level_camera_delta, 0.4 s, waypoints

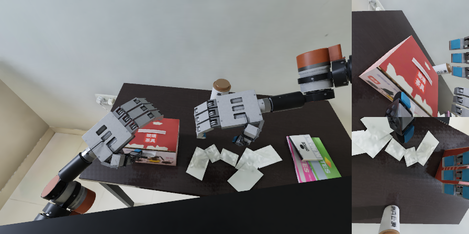R 173 518 321, 19 96 23, 85 -4 -52, 86, tips -100 -49 145, -128 -153 145, -100 -168 142, -73 -188 139. L -128 526 313, 16 86 48, 27 -51 82, 117, tips -103 43 145, -142 182 139, -112 198 138, -79 208 137. Base. Head -8 52. Camera 692, 0 79 61, 100 0 0

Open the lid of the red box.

R500500500500500500502t500500500i500500500r500500500 L501494510499500499499t500500500i500500500r500499500 B500500500
